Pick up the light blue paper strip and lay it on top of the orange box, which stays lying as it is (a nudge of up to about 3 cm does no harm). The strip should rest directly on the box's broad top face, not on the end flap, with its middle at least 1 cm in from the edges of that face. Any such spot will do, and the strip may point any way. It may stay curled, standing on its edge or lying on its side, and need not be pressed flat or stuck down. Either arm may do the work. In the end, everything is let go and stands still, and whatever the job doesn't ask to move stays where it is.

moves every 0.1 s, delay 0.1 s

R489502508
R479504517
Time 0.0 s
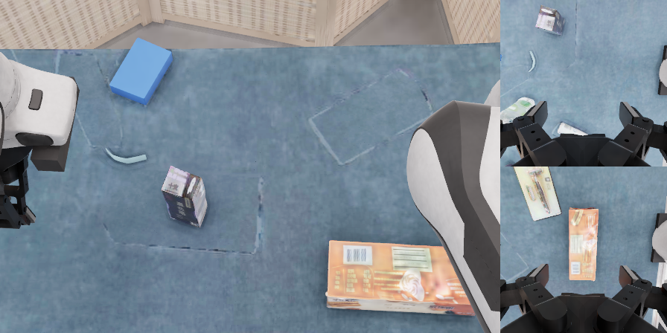C566 R564683315499600495494495400085e558593202 L438680323500600499494499400085e432593205

R467507525500499500493
R458511531499499500493
R454514534498499501493
R465514528497499501500
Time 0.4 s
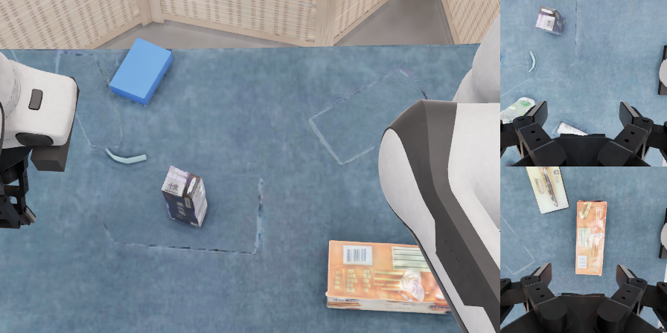C566 R555683321501600498496498400078e558591206 L438680323500600499494499400085e432593205

R466515528497499501495
R465515529497500502495
R460515532
R467512525498500502500
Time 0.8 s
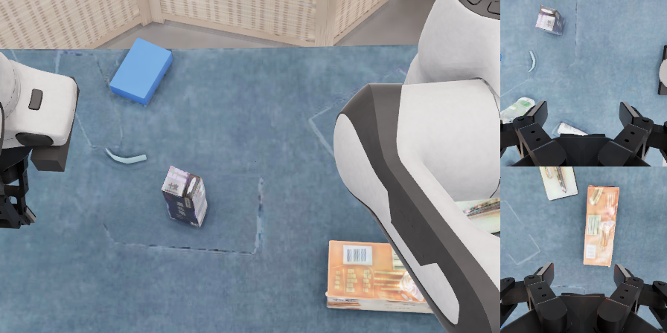C566 R547686327501600497498497400073e558588214 L438680323500600499494499400085e432593205

R464514526
R462515526
R457516529498500501500
R465514523
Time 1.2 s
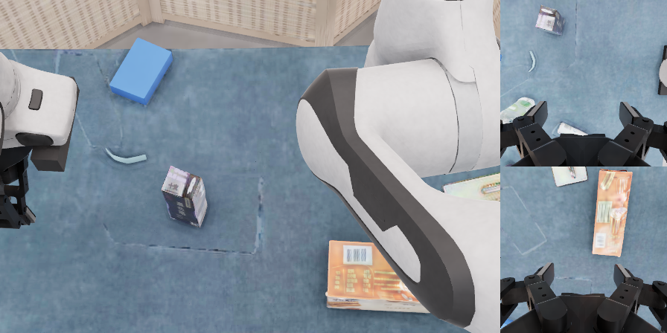C566 R537688335501600498499498400073e557586224 L438680323500600499494499400085e432593205

R463516524498500501491
R462517526498500502491
R458519528499500502492
R466516523
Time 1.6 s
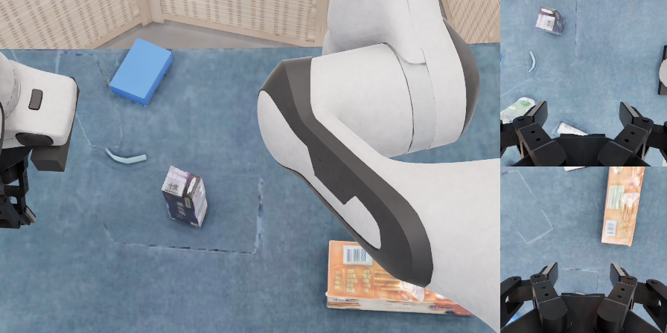C566 R529691340501600498500498400064e555586232 L438680323500600499494499400085e432593205

R464518523498500501495
R463519524498500501495
R458520527
R466518522
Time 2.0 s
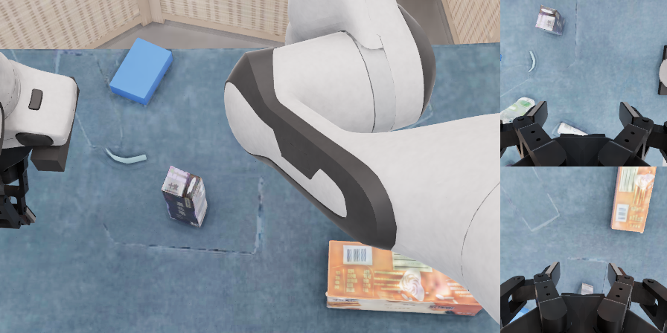C566 R519694346499600498501498400059e554586241 L438680323500600499494499400085e432593205

R466520523499499500500
R465521524
R462523527500498498500
R469520522
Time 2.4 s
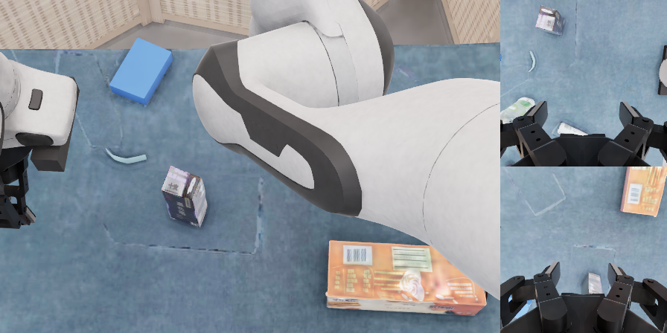C566 R509698351498600498502498400059e552587250 L438680323500600499494499400085e432593205

R467522522499499498491
R465523523499499498491
R461525526500499498492
R469522522
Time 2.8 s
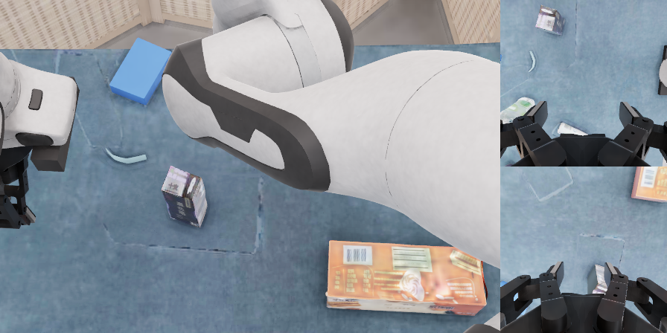C566 R500702355499600498503498400050e549590259 L438680323500600499494499400085e432593205

R467524521500499499495
R465526521500499499495
R461528523
R468524519
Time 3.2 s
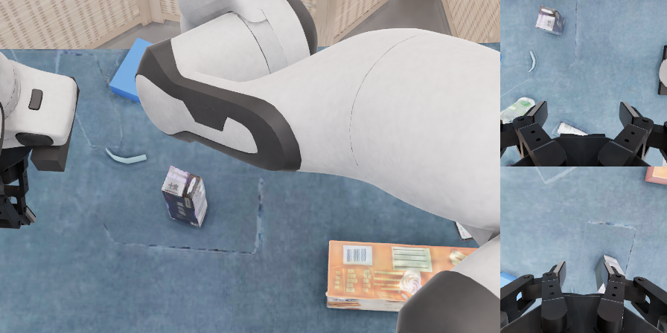C566 R489707360499600498505498400045e546594269 L438680323500600499494499400085e432593205

R466526518500499499500
R465529519
R461531520501498498500
R468526516
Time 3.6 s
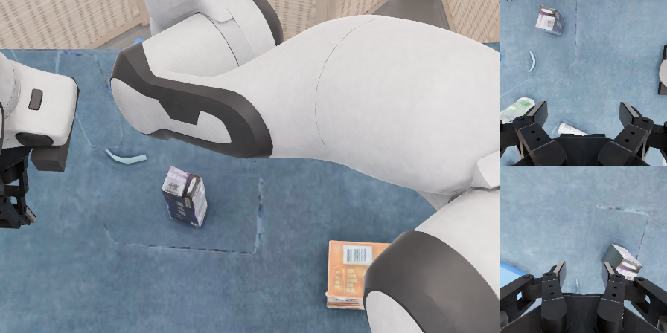C566 R481712363499600498506498400045e543598276 L438680323500600499494499400085e432593205

R467529515501499499495
R466532515501499499495
R464535515
R471530513
